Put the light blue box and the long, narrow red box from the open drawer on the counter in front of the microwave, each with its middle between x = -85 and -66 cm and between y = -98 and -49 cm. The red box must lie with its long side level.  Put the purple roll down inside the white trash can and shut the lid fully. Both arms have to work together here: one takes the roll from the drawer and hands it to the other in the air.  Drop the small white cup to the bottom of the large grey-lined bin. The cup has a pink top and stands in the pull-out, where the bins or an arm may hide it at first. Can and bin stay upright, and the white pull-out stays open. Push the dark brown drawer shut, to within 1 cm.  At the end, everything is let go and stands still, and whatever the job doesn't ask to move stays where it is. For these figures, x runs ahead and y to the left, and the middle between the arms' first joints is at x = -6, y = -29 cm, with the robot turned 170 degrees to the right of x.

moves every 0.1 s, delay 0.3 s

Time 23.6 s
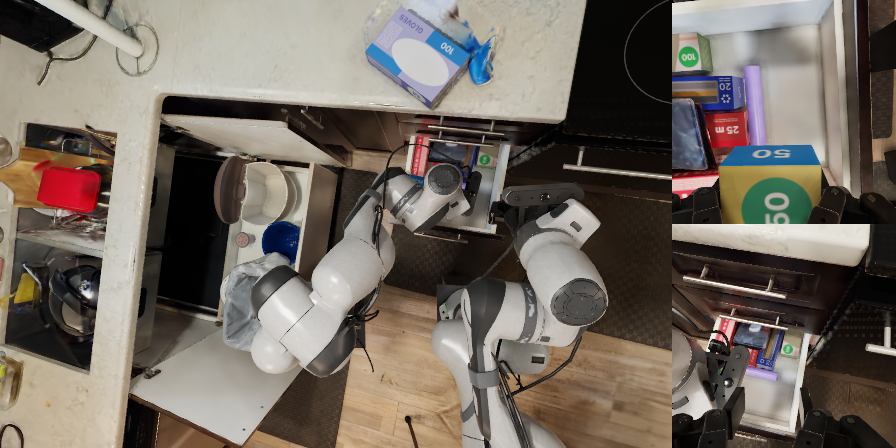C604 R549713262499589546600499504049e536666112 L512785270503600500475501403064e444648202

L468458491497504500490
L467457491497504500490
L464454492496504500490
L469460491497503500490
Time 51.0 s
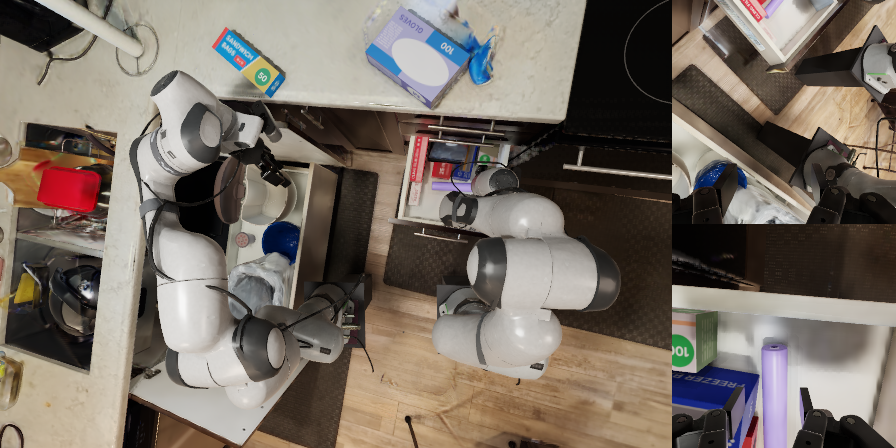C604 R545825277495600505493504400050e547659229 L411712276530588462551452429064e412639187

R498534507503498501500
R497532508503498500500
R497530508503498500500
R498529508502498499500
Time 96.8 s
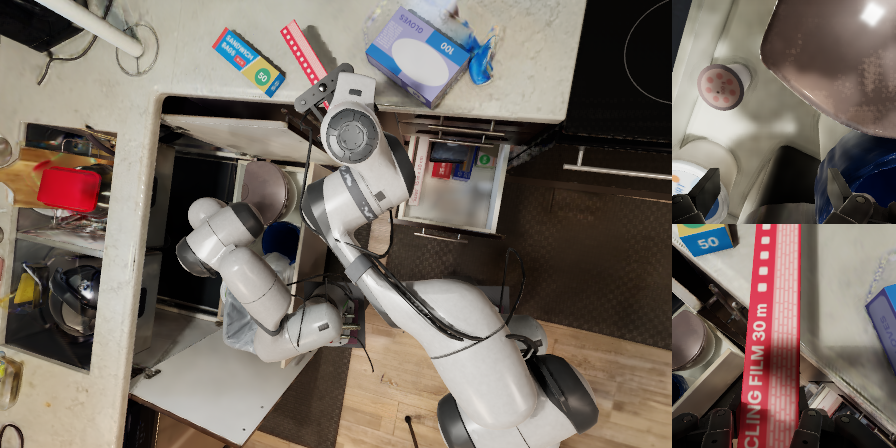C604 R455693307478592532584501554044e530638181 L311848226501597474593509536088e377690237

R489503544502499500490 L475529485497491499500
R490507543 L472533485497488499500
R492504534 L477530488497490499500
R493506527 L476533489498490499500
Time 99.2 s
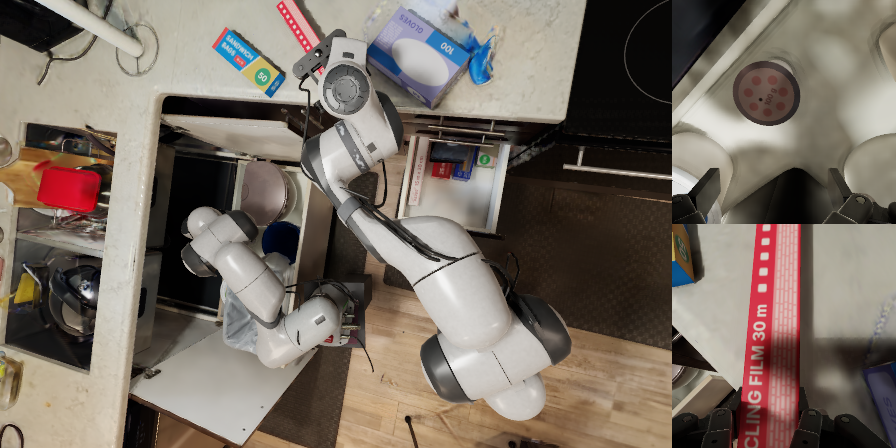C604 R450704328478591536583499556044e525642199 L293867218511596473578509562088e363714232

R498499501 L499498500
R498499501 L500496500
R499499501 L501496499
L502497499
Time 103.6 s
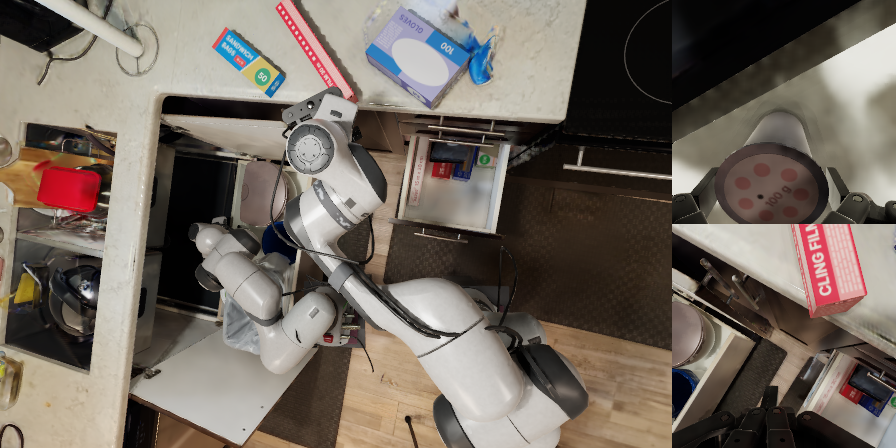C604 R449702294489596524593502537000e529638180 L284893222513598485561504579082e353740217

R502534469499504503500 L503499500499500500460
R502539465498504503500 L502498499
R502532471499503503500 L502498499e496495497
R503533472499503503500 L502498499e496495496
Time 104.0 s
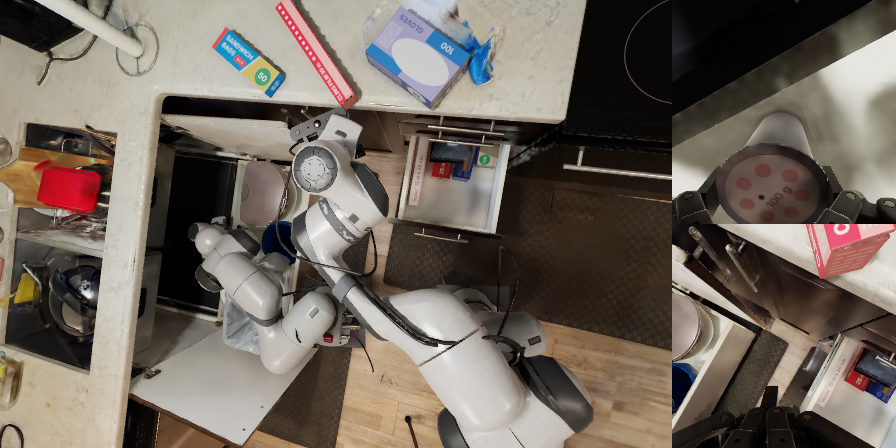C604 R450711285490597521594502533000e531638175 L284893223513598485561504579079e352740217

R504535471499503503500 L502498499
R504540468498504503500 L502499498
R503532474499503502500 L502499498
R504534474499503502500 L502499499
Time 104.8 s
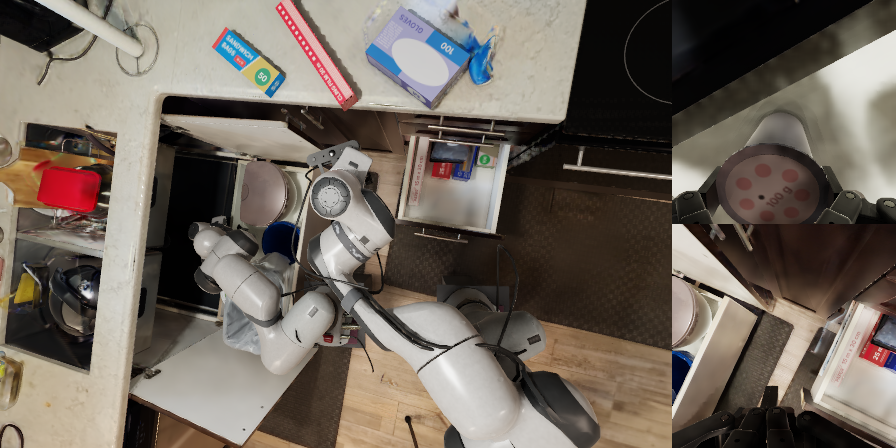C604 R451729273490598517596505528000e533637170 L284893223512598484561505579079e351739216

R507536475500503503500 Le496497495
R508541473499503503500 Le495497495
R507533477500503502500 L499499500
R508534478500503502500 L498499499
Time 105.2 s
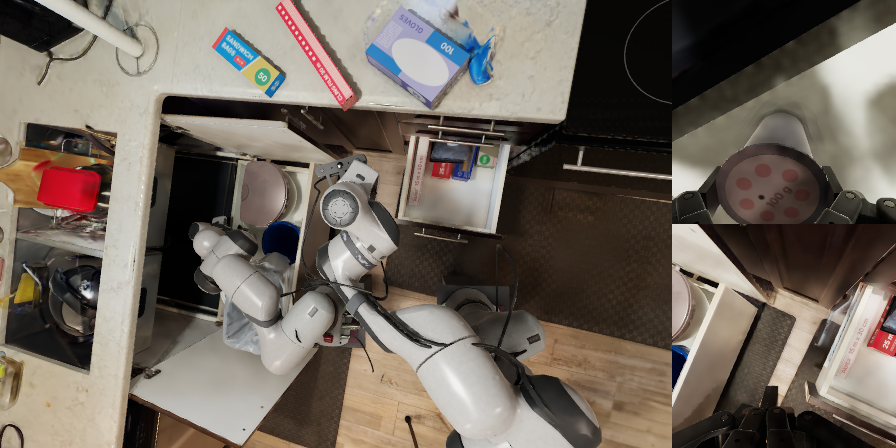C604 R453740266489598515597507525000e533638168 L285893223512598484561505579079e351739215

R509536477500503502500 L498499500
R510542475500503503500
R509534479500502502500
R509536479500502502500
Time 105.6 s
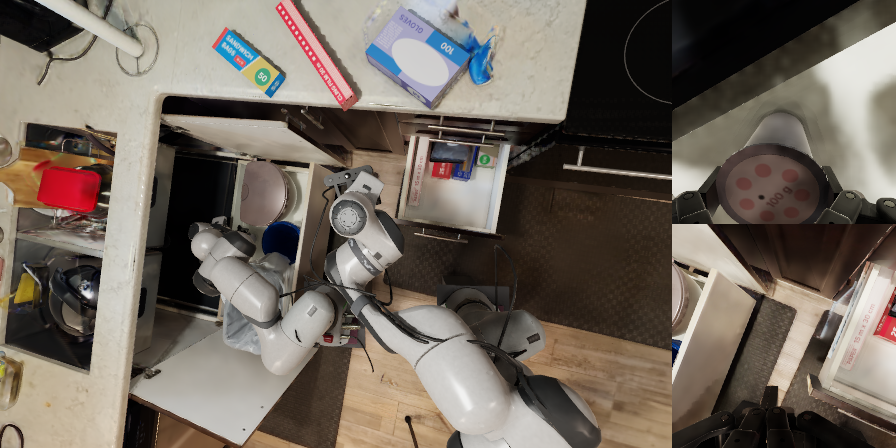C604 R454749261489598514597508523000e533638168 L284893222513598484561505579079e350738214

R509538479499503502500
R510544478499503502500
R508536482499503502500
R509538482499502502500
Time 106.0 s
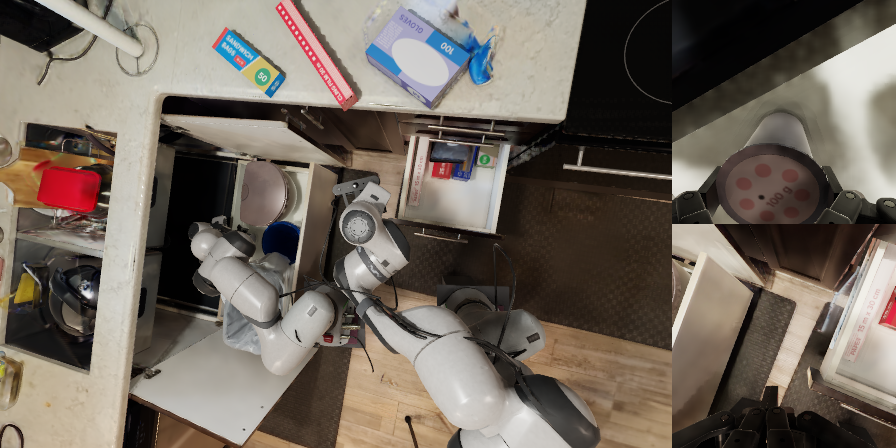C604 R457759256488599513597509522000e533638168 L284893223513598484561505579079e350738214

R510540482499503502500 Le496498495
R512546479499502502500 Le496498494
R510537483
R511538482500502501500
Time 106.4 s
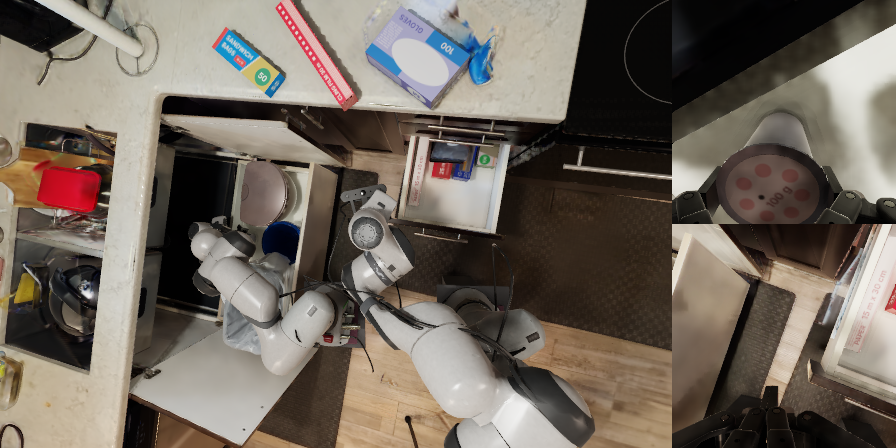C604 R460770251488599511598510519000e531638171 L284893223512598484561505579079e350738214

R512540483
R515545481499502501500
R513536483
R514538484
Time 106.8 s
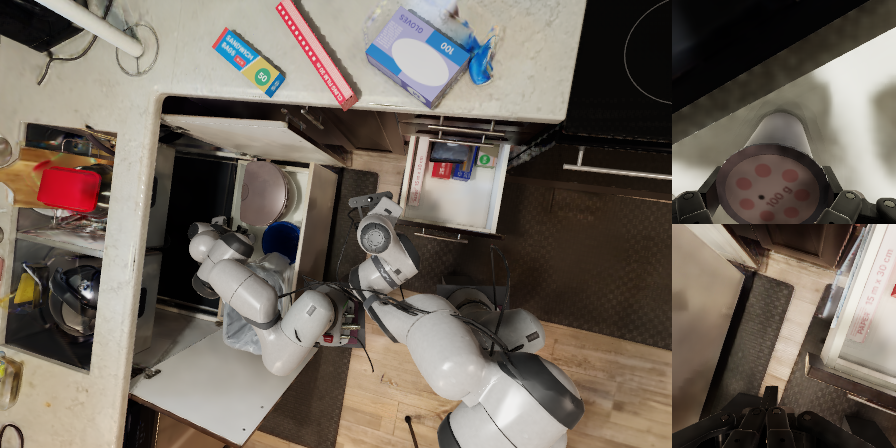C604 R462780247488599510598510518000e528638176 L284893222513598484561505579079e349738213

R515539485500501501500
R518544483500501500500
R516536485
R517537485
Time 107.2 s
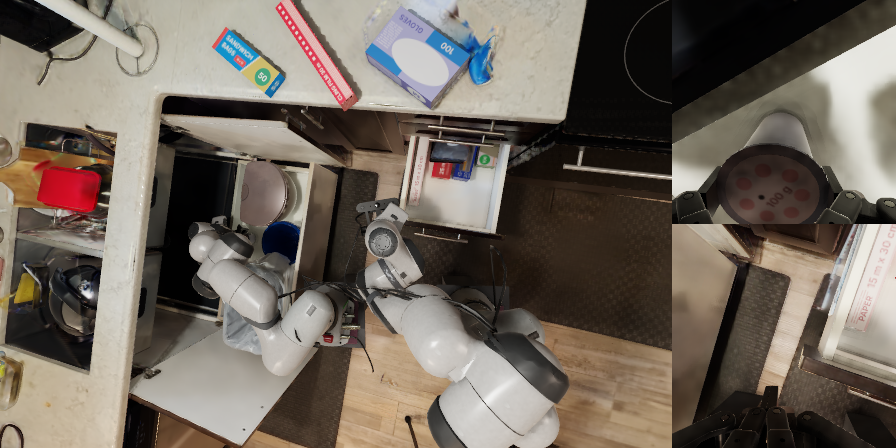C604 R466791243487599509598511515000e524639184 L284893223513598484561505579079e349738213

R518538487500500500500
R520539487
R519535488499500500500 Le496498495
R519531490 Le496498495
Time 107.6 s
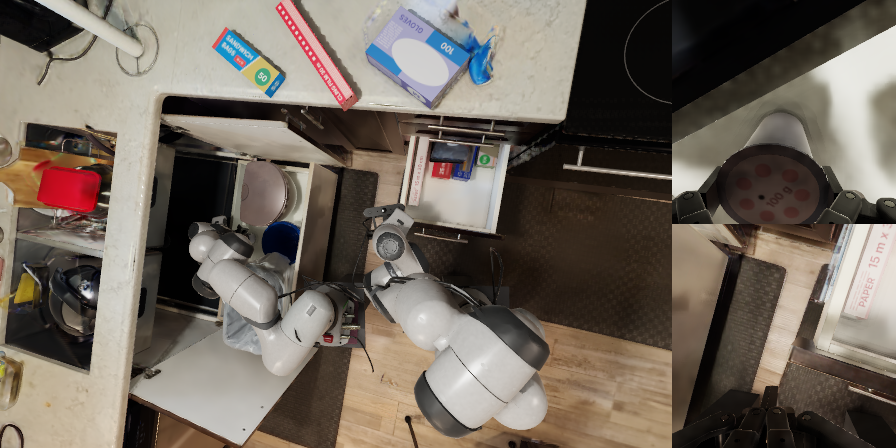C604 R469800239488599508598511514000e519641192 L284893223513598484561505579079e349738213

R517526493500500499500
R516522494
R514518495
R512514495
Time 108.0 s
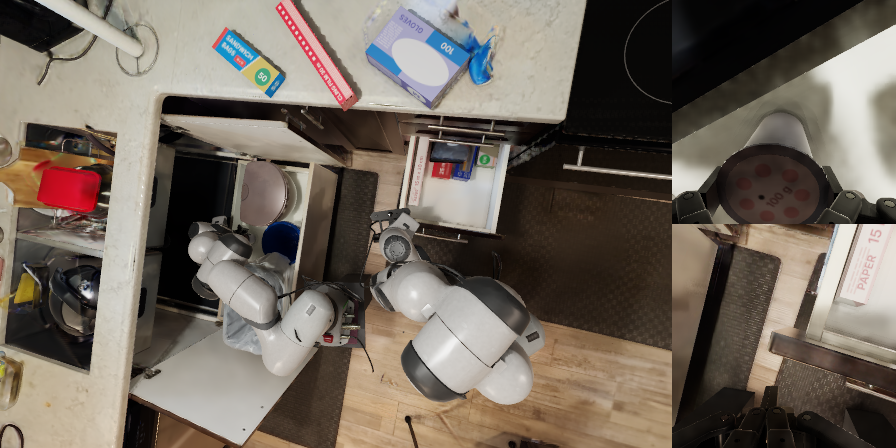C604 R473810236488599506599511513000e514646203 L284893223513598484561505579079e349738212

R511512496
R511511497
R511510497
R511510497
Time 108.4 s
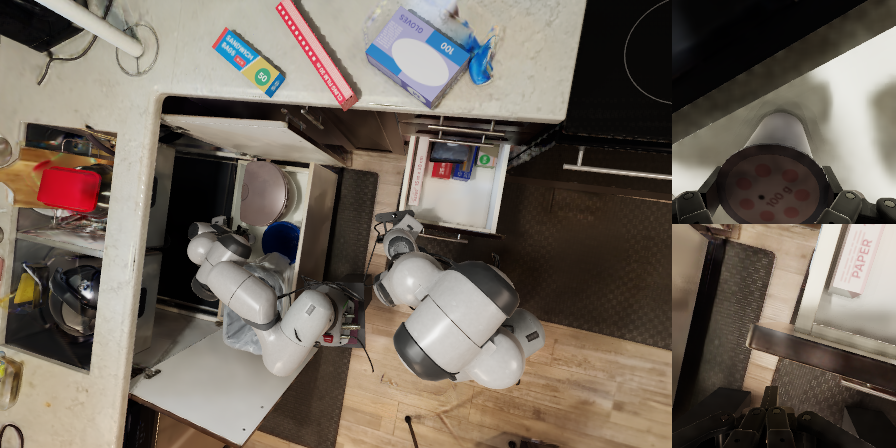C604 R475815235489599506599511511000e511649208 L284893223513598484561505579079e348737212

R510508497
R509505498
R507503499
R506501500
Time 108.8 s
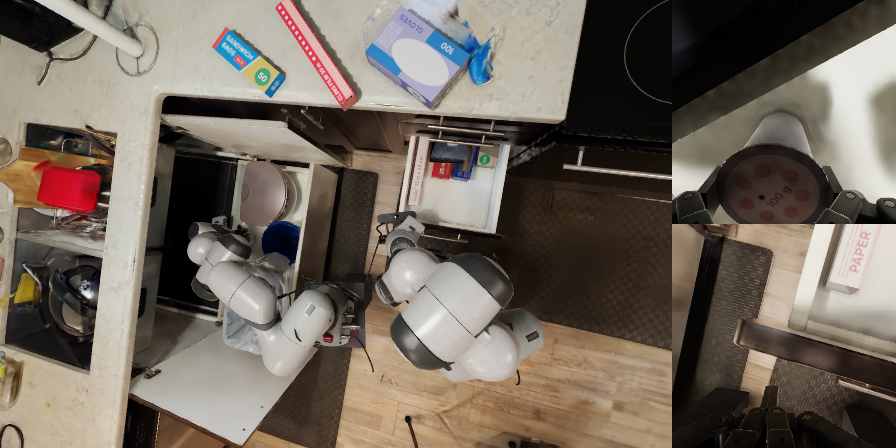C604 R476818234489599506599510511000e510651211 L284893223513598484561505579079e348737212

R506500500
R506500500
R506500499
R505500498
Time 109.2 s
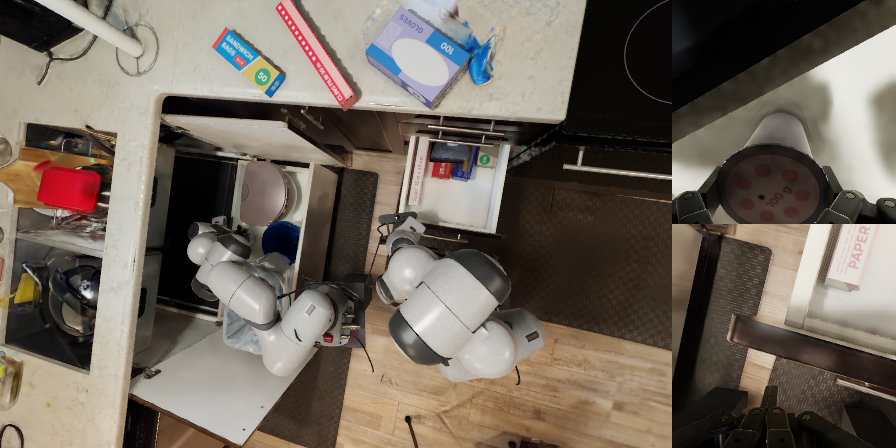C604 R477818234489599506599510512000e509652212 L284893223513598484561505579079e348737212

R504500498
R502500498
hold
hold
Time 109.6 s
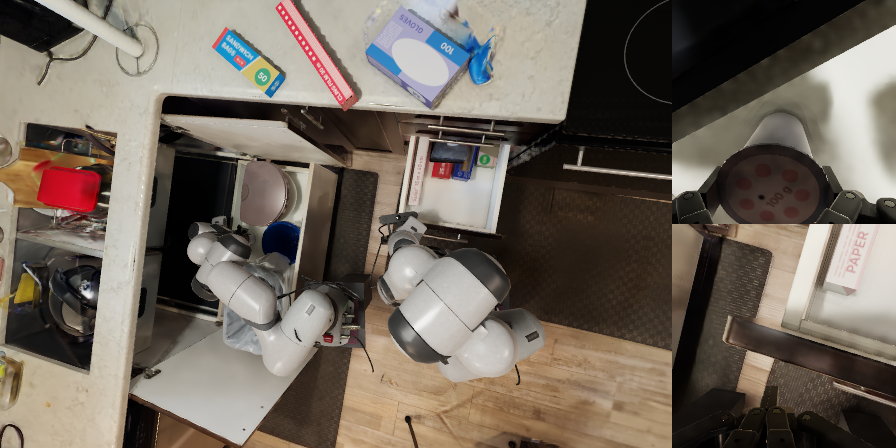C604 R478819234489599507599510514000e509653213 L284893223513598484561505579079e348737212

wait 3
R502499512501501500500 L500489499
R504499524503502499500 L500479499499501500490
R505499538504502499500 L503470497498502500490
R504499546506502499500 L507463495497504500490
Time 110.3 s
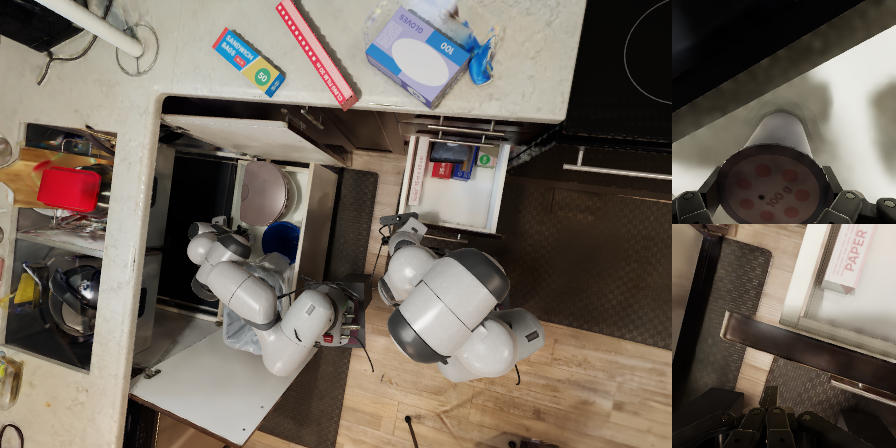C604 R478819234489599508599510514000e509653213 L284893223512598484561505579079e348736212

R502500538504502499500 L509469495496504500490
R503501541505502499500 L513464492495506501490
R504501550507503499500 L516460489494507503490
R504501547506503499500 L514464488495507503490
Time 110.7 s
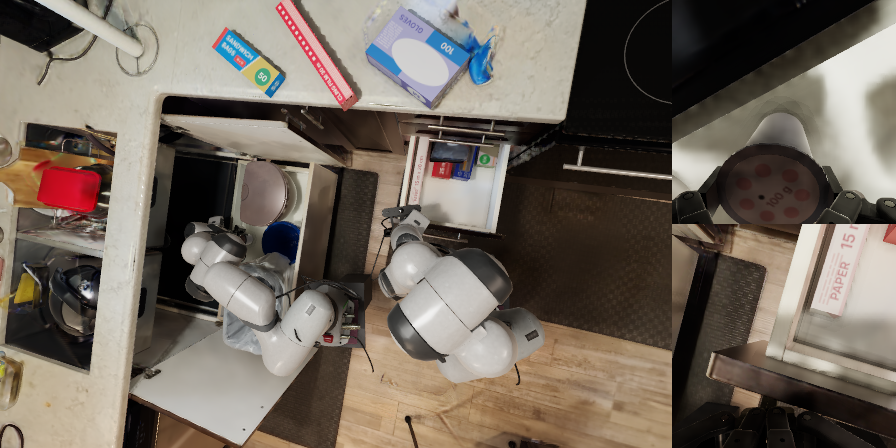C604 R481818243490599512599509513000e509653213 L284885223512598483562506578079e348729214

R505501551508504499500 L516459487496507504490
R505500554509504499500 L515454486497507505490
R504500548509504499500 L513458486498506505490
R504500551510504499500 L513454487499506506490
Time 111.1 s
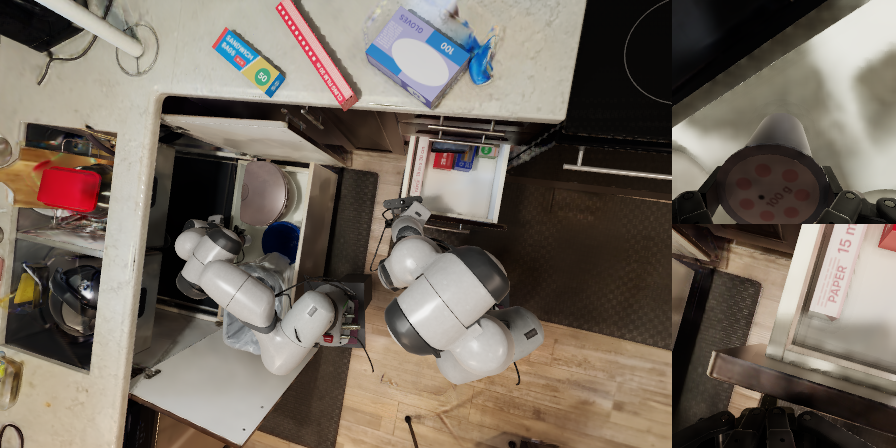C604 R482818253491598517599507512000e508655215 L287876222508598479566510575079e350717217

R505500553511504498500 L513450488501506507490
R504500548510504498500 L511456489501506506490
R505500551510504498500 L511452490502505506490
R505500554511504498500 L510450491503504507490
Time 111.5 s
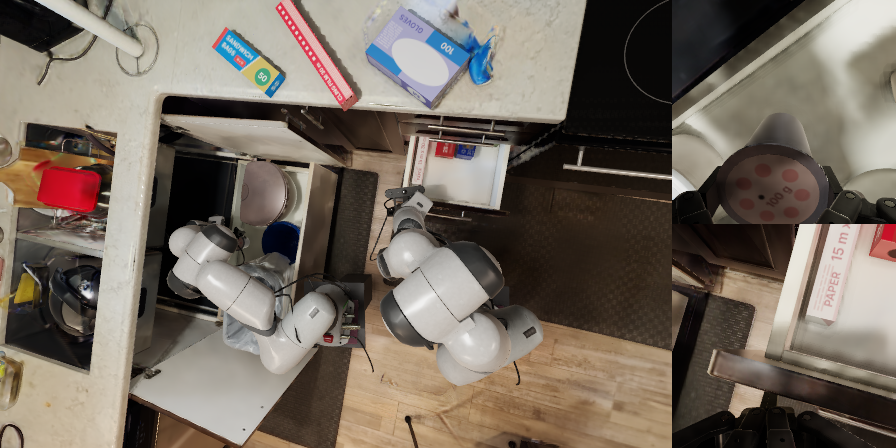C604 R484818264493597525599505510000e505657217 L291865220501598479568515572079e353705220

R504500549510504499500 L507455492503503507490
R505500552510504499500 L507452492504502507490
R506499554510504498500 L506449492505502507490
R505499550510504498500 L504453493505501506490
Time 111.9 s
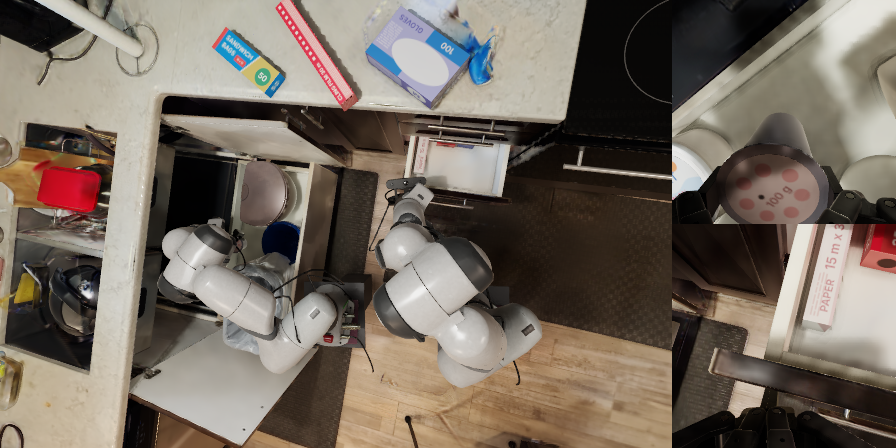C604 R485818274495595532600503508000e502660219 L294855219495598483569516571079e356694220

R505499549510505498500 L504450494506500505490
R505499548510505498500 L503448494508498505490
R505500548510504498500 L502446493509497505490
R503500539508503499500 L500456493507498504490
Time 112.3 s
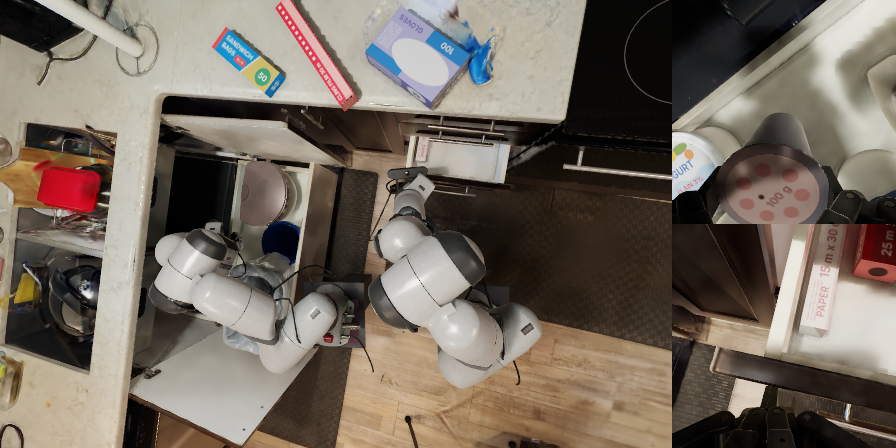C604 R487818285497592539600501505000e500664221 L297843217488598487568518571079e360682216

R504500540508503499500 L499455491507497503490
R504499542508504499500 L499453492507495503490
R505499545509504498500e485520507 L498449491508494503490
R504499539508504498500e485518505 L497457492507495503490
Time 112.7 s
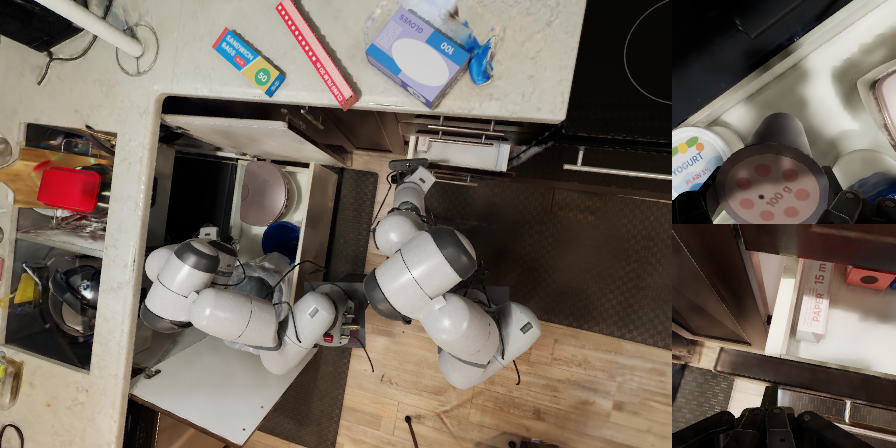C604 R488818295499588547600499503000e496668224 L299829216483598495566515574079e364669208

R503499537508504499500 L497456490507494502490
R503500534507505500500 L498454488507493501490
R503500533506505500500 L498451486507492501490
R502500528505505500500 L498459488506494500490
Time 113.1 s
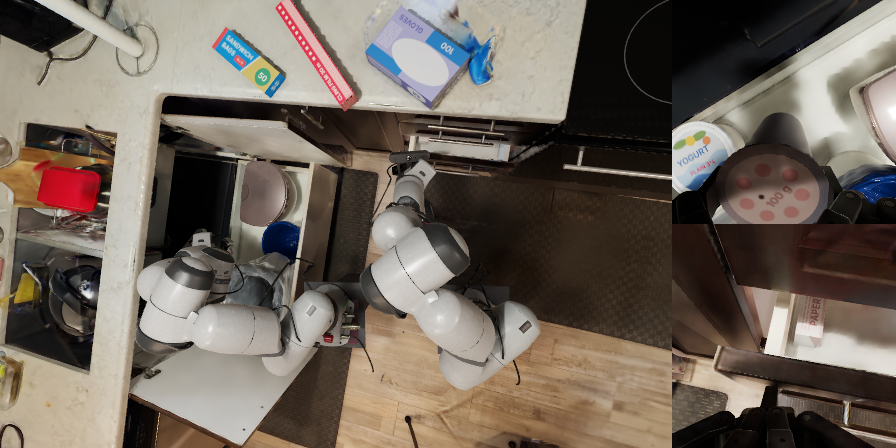C604 R489818304502585552600497501000e494672225 L301818214481598500561511578079e369659199

R502500525505504500500 L500458485506493498490
R501500523504504500500 L501456483506491497490
R501500522504504501500 L501453480506490497490
R501500520503504501500 L500460484505492497490
